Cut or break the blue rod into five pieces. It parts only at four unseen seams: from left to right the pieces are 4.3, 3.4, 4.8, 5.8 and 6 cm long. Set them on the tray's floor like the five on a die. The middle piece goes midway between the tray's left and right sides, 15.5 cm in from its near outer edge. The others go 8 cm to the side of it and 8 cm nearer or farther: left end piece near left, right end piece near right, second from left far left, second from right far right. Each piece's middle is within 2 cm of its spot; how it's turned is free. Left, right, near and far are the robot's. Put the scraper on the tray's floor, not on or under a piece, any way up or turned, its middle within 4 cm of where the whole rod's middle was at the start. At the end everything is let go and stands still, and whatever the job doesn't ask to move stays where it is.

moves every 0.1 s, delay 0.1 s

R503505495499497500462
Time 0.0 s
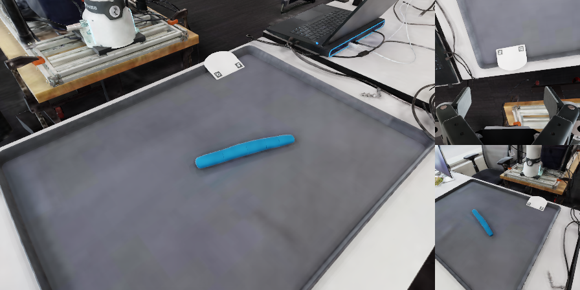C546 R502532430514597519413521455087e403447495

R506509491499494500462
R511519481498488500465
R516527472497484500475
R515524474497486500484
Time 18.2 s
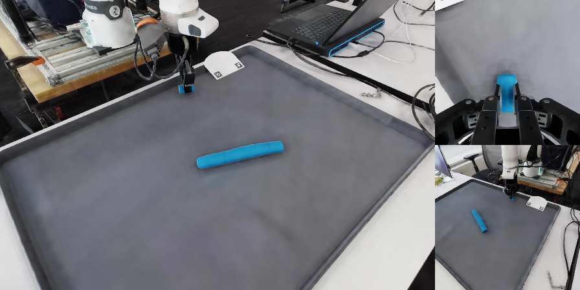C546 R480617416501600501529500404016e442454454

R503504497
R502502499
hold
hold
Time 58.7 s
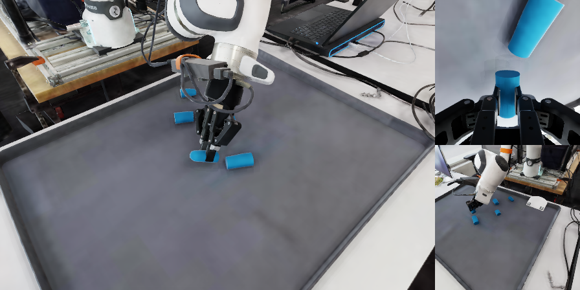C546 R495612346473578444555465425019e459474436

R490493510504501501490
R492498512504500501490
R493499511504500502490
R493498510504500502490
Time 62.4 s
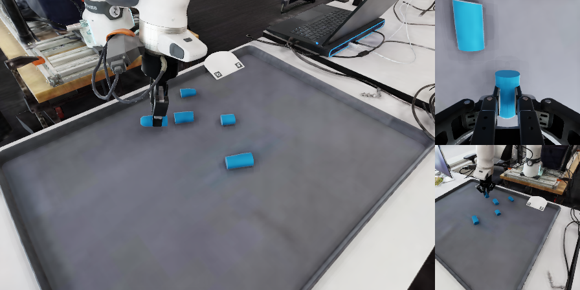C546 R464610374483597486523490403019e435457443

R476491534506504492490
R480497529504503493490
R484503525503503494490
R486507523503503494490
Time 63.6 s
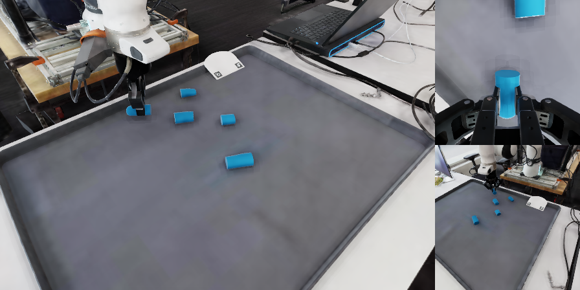C546 R453615389493600501512502401019e429455444

R499510500498499499490
R499507499498499499490
R500504498497498499490
R501501498497498499490
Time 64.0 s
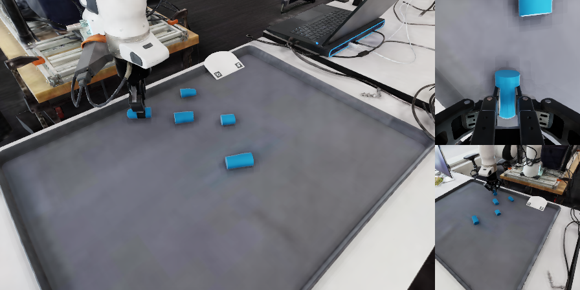C546 R452618390494600502511503401019e429456441

R501500498497498499490
hold
hold
hold
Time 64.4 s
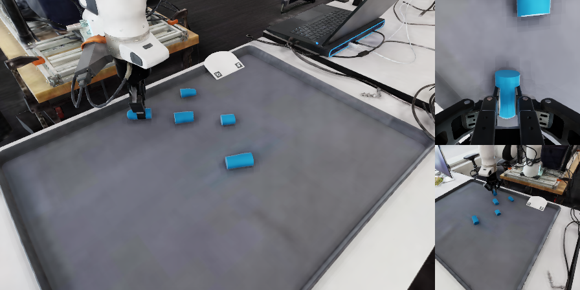C546 R452618389494600501512501401019e429456441

hold
R500500503
R500499503500501500540
R500499501500501500540
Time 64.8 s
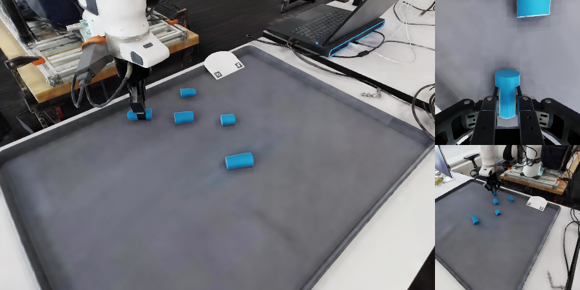C546 R453618389495600499513500401019e429456441

R500486500500500500540
R500473500500500500540
R512463492500500500540
R523456486501499500540
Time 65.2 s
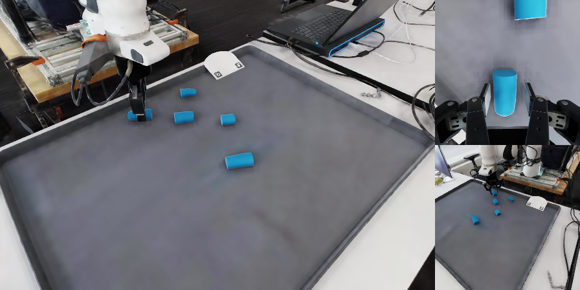C546 R454616388495600498513499401049e429456443

R533465480502498500534
R538476476502497500525
R540489474503497499516
R531498481504498499508
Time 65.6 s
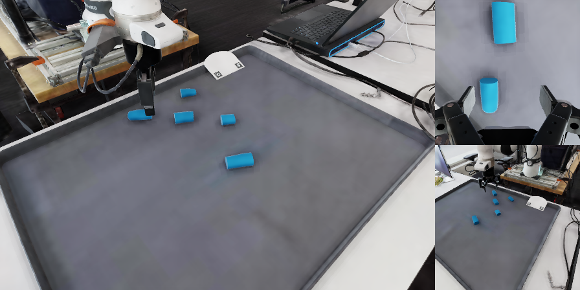C546 R462606382496600496514497401083e429453448

R534503481505499499500
R537505479505499500500
R543505476504499499500
R536504480504500499500
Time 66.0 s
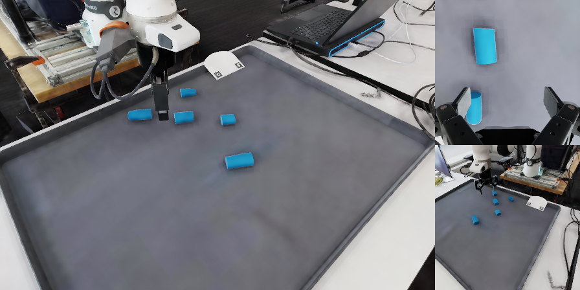C546 R471605376497600496516497401087e431455445

R538504480504500499500
R539504478505500500500
R544503475504500500500
R537503480504500500500
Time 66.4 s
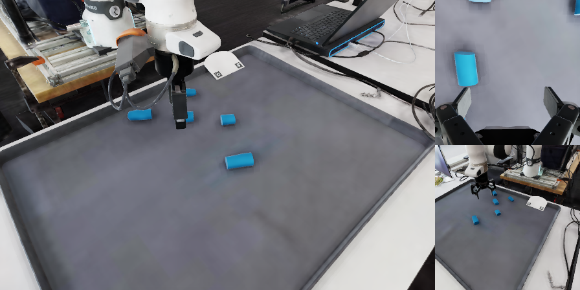C546 R481606370497600496517497402087e435459440

R538504479504500499500
R539504478504499499500
R543503474504499499500
R536503479504500500500
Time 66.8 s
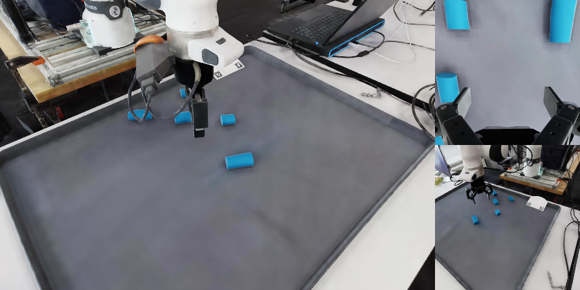C546 R491606364498600496519497402087e439463435

R538504479504500500500
R540504478505500500500
R544503475504499499500
R537503479504500499500
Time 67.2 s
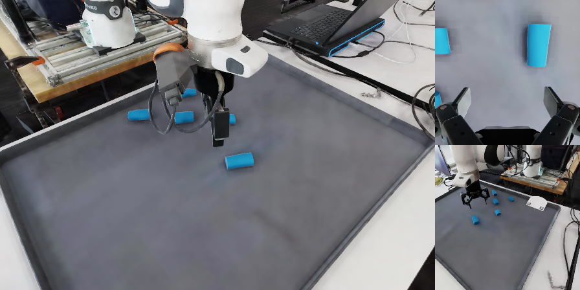C546 R500606358499600497520497402087e442468430

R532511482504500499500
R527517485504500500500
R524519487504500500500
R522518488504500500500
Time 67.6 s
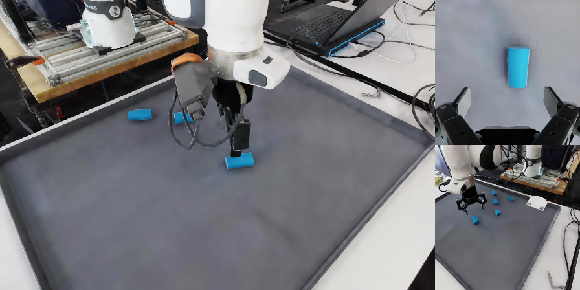C546 R508609353500600497521497402087e446474426

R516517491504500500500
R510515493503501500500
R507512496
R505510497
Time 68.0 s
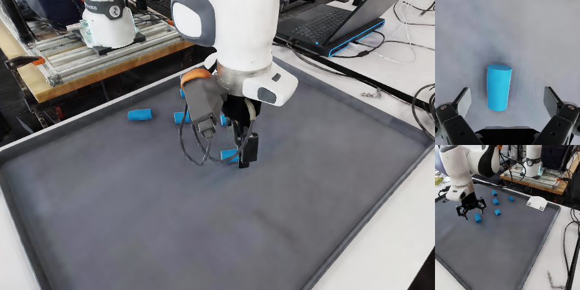C546 R512615351500600498521498402087e448479423

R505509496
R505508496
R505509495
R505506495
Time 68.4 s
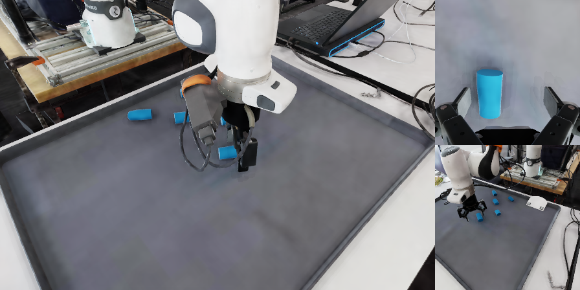C546 R512617351500600499521499402087e449481422

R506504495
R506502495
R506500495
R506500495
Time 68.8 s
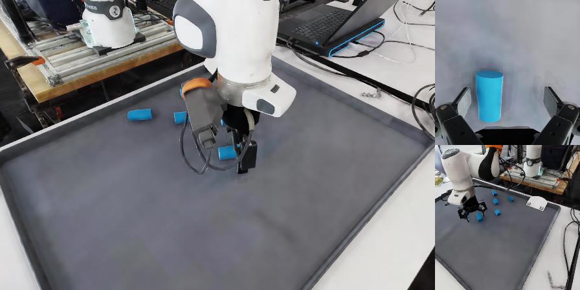C546 R512619351500600500520500402087e449482421

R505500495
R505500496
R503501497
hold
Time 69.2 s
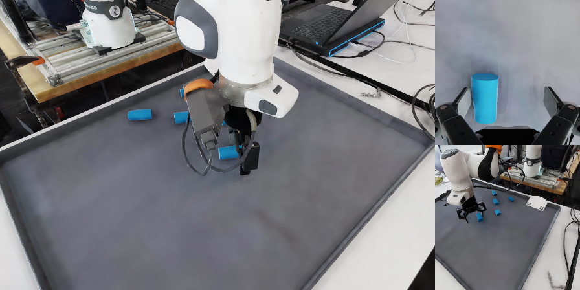C546 R513619350500600499520499402087e450483421

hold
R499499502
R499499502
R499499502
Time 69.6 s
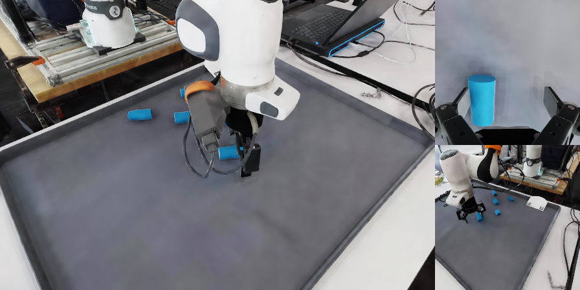C546 R513619349500600499520499402087e450483420

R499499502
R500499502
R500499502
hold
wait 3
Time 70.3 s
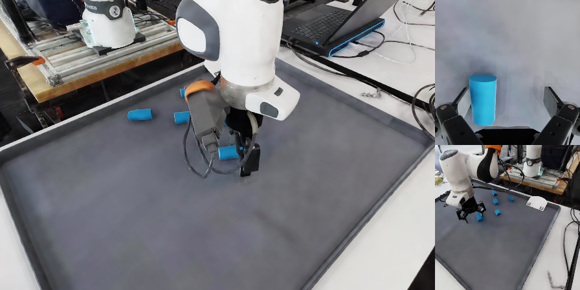C546 R513619350500600500520500402087e450483421

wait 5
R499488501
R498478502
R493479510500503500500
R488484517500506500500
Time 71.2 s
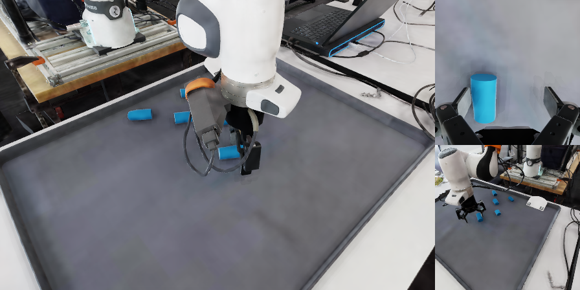C546 R514617350500600500519500402087e450482421

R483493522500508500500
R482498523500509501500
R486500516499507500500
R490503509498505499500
